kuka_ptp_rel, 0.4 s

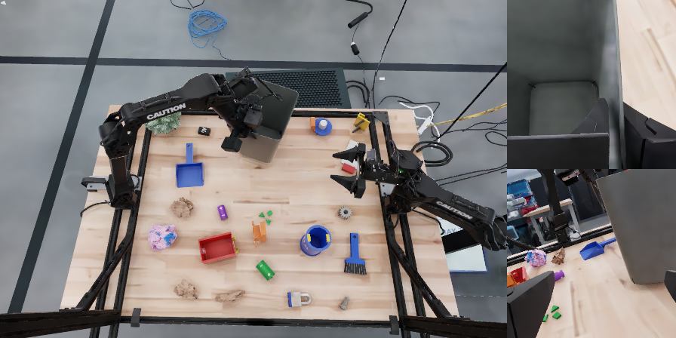R joints -31 7 0 2 -21 13, 73 -226 173, 19 98 -9, 94 -21 -25, 80. L joints 28 107 105 -61 19 44, 150 28 217, -10 -50 -86, -94 34 -9, 3. Camera -312 22 1031, 40 0 -92, 2 -100 0

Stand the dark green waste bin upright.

L: PTP_REL {A1 -0.08, A2 -0.40, A3 -2.23, A4 1.88, A5 -0.03, A6 -0.07}
L: GRIP(0.0)
